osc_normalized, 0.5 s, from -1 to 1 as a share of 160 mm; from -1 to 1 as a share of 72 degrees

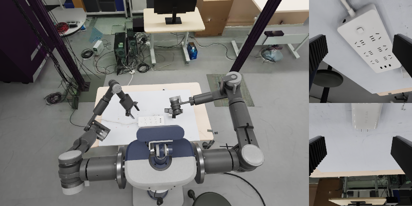R 485 -154 103, 51 -7 -86, 12 99 -1, 72. L 465 143 111, -21 -36 -91, 87 -50 0, 73. Camera -159 29 1236, 54 -3 -84, -6 -100 -1

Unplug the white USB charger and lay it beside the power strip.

[-0.007, 0.000, 0.000, 0.003, 0.006, -0.001, -0.98, 0.000, 0.000, 0.000, 0.000, 0.000, 0.000, -1.00]
